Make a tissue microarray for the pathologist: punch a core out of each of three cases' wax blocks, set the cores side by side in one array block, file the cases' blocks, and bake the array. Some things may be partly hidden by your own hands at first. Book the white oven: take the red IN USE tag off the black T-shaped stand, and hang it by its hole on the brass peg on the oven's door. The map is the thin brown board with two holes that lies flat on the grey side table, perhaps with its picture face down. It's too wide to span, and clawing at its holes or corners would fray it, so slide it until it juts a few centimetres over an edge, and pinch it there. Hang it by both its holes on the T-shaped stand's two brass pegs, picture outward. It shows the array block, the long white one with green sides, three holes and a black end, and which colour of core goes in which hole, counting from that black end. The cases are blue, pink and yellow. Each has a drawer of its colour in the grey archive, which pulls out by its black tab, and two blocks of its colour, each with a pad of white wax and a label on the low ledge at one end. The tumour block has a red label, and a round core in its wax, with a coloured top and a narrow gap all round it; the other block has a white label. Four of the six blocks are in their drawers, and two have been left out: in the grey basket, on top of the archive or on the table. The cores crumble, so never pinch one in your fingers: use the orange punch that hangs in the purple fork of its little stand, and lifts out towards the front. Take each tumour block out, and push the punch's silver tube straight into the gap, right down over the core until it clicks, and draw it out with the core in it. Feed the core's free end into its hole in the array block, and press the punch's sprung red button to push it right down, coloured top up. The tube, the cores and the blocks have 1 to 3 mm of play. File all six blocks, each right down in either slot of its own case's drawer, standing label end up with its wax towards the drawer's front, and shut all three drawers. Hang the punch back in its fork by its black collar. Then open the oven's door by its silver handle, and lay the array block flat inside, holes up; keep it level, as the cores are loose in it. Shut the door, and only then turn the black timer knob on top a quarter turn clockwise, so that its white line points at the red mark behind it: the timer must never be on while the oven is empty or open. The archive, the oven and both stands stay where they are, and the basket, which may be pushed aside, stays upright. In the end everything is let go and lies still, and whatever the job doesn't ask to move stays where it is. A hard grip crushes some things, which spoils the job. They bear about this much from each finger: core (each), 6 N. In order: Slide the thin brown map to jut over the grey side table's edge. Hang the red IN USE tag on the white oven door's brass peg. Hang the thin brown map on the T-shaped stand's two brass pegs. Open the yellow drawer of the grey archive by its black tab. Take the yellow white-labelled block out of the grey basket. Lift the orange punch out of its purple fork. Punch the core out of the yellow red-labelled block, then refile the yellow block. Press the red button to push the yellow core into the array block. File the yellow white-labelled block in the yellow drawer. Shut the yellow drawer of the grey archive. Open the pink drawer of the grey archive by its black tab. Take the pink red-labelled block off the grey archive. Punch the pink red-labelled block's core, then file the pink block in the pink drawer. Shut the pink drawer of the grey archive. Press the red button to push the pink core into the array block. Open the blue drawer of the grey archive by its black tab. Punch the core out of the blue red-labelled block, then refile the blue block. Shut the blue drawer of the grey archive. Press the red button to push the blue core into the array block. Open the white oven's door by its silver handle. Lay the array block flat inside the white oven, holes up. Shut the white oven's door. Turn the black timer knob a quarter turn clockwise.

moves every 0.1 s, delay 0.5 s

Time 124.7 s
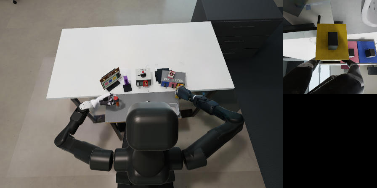C562 R570776402512559580401498516043e621717321 L454753369592501460540499592022e387745301

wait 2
R500501499500500500520
R500501499500500500520
R499489493499500500516
R500476488500501500505
R501473480500501498500
R502475475500501496500
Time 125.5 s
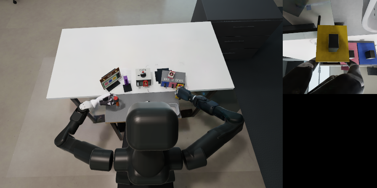C562 R570777402512559580401499516043e621717321 L454753369592501460540499592022e387745301

R501486469505500496500
R501494465509499497500
R502503472505500499500e511510476
R502516488505505496460e503525489
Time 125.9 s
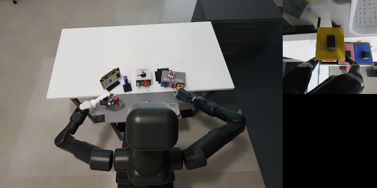C562 R569775397512561579401500515051e623715319 L454753369592501460540499592022e387745301

R501527500508510493460
R495529509504509494477
R491523518500506496500
R495509528500502498500e488520514
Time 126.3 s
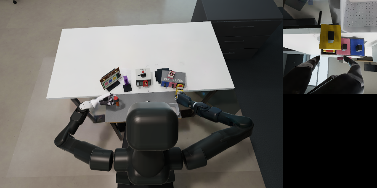C562 R567768386513553584401503514051e627712313 L454753369592501460540499592022e387745301

R497500532e490514512
R501500531
R504502530
R504499533
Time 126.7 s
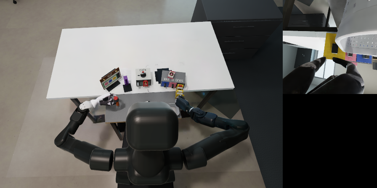C562 R569776386527545585404511525013e626721312 L454753369592501460540499592022e387745301

R503498532
R501498522
R501497519
R501497517
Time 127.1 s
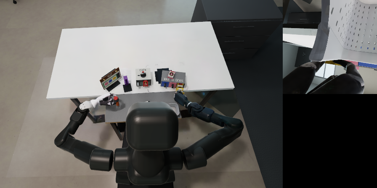C562 R569777398528544585404512526011e622725317 L454753369592501460540499592022e387745301

R501498517
R500498515
R500498511
R500498509
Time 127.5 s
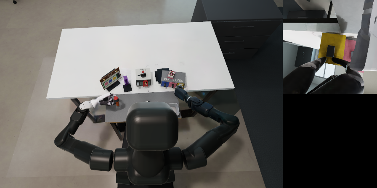C562 R570777407529543585404512526011e619726321 L454753369592501460540499592022e387745301

R500498509
R500499509
R500499510
R500499508
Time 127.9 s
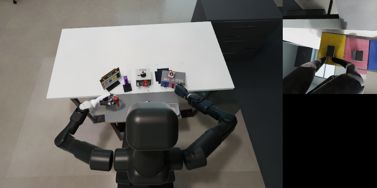C562 R571777412529543585404512526011e617727324 L454753369592501460540499592022e387745301

R499499505
R499499504
R499499504
R499499503
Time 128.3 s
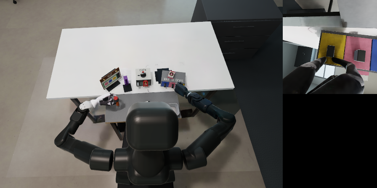C562 R571777415529543585404512526011e615727325 L454753369592501460540499592022e387745301

R499499503
R499499503
R498499503
R498499503
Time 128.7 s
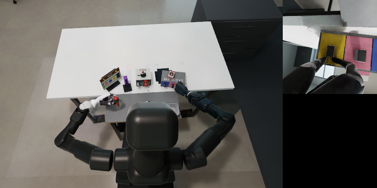C562 R571777416528543586404512526011e615727325 L454753369592501460540499592022e387745301

R498494493499501500500
R498488482
R492480482498499502524
R493475489498498504524
R485479498496494507513
R479483502494490509500
R477499506493490509500
R480509510494492508500
R484511508496495506500
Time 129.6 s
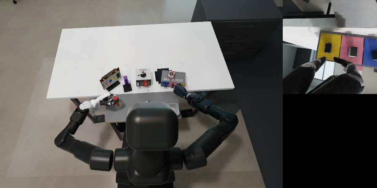C562 R568775410527547584404512524020e617724324 L454753369592501460540499592022e387745301

R488512507498497504500
R492513507
R494514506
R494511504
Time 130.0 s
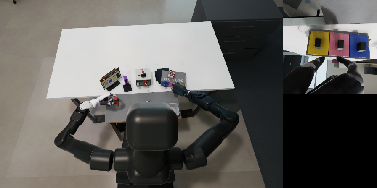C562 R561772409511557582401503512026e617722325 L454753369592501460540499592022e387745301

R496507505
R498504508
R499503509
R498503509501499500500
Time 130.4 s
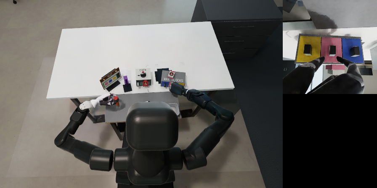C562 R557777411506559580400499508026e613725329 L454753369592501460540499592022e387745301

R498502508
R498502508
R498500505
R498498503e497496504
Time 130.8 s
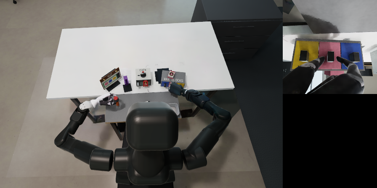C562 R557780413506560580400499508026e610728330 L454753369592501460540499592022e387745301

R499497502e499495503
R499494504
R499493505
R500495503
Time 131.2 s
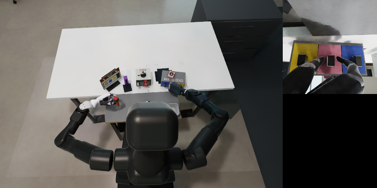C562 R557783415505560580400499507026e608729332 L454753369592501460540499592022e387745301

R500496502
R500497502
hold
hold
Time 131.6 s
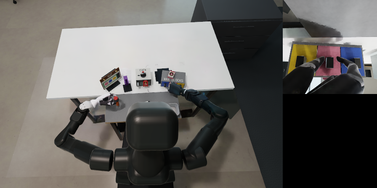C562 R556783415505560580400500506026e608728332 L454753369592501460540499592022e387745301

hold
hold
R500500500500500500471
R500500500500500500471
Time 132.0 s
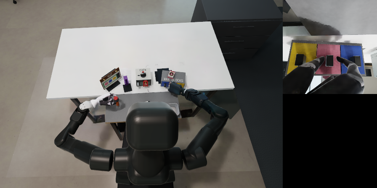C562 R556783415505560580400500506026e608728332 L454753369592501460540499592022e387745301

R499501485500500500492
R498501470500501500492
R498501474500500501492
R499501472
R498501467
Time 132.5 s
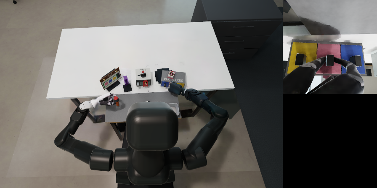C562 R556782415505560580400499507013e608728332 L454753369592501460540499592022e387745301

R498500475
R499501474
R498501468
R498500475
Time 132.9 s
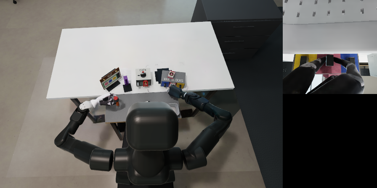C562 R555782408505560580400499508014e612727328 L454753369592501460540499592022e387745301

R500501484
R501501489
R501500493
R501500497
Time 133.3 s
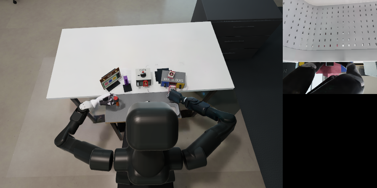C562 R554782398505560580400498508014e617727324 L454753369592501460540499592022e387745301

R502500499500500500522
R502500499500500499522
R502499500500500499516
hold
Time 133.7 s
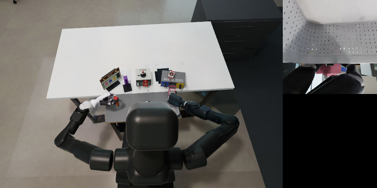C562 R553782392505560580400498507014e619727321 L454753369592501460540499592022e387745301

hold
hold
hold
R499490494
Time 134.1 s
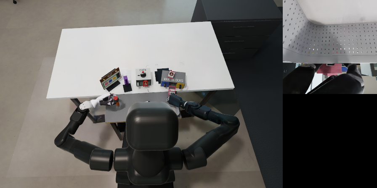C562 R553782391505560580400498507023e620726320 L454753369592501460540499592022e387745301

R499478490
R504468494499501501534
R510465501499503501534
R512475506500503499518
R510486507500502499500
R508494506
R507496506498501500500
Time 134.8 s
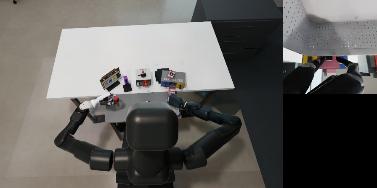C562 R552778388504561579400498507032e621724319 L454753369592501460540499592022e387745301

R507497505
R505496505e501501499
R502497503
hold
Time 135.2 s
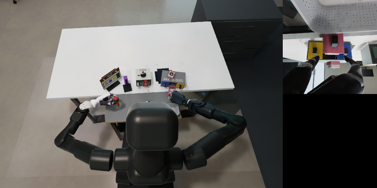C562 R556770389506562578400498510054e623718318 L454753369592501460540499592022e387745301

R500504498
R500503499
R500502499
hold
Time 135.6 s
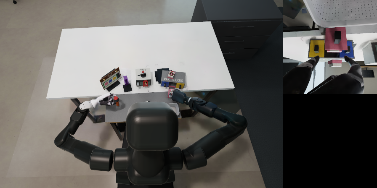C562 R557768391507562578401498510054e623717318 L454753369592501460540499592022e387745301

hold
hold
R502494512501504500496
R503487524503506501500
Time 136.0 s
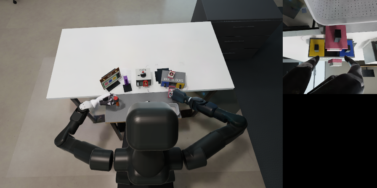C562 R558768392507563578401498510054e623717318 L454753369592501460540499592022e387745301

R504478537507510501500
R503469545510512501500
R500476543509510502500
R496485537507507502500
R495492529505505501500
R495494524504504501500
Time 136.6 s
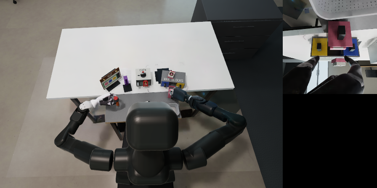C562 R560767396512562578401498517055e622717319 L454753369592501460540499592022e387745301

R496494516504502501500
R495498512
R496501511
R496502511
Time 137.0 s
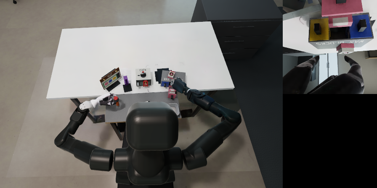C562 R562761411522555581405495529055e618719325 L454753369592501460540499592022e387745301

R495502509
R495501508
R495501508
R496501508501500499500
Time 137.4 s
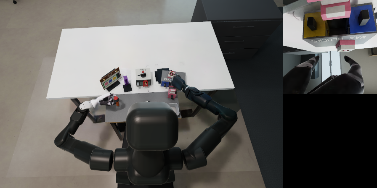C562 R562761417525552582406494532055e615721328 L454753369592501460540499592022e387745301

R496501506
R497500504
R498499502
R498499501
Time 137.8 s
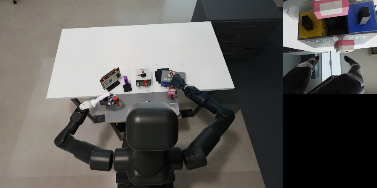C562 R561762420525552582406493533054e612722330 L454753369592501460540499592022e387745301

R498499500
R498498500
R499498501
hold
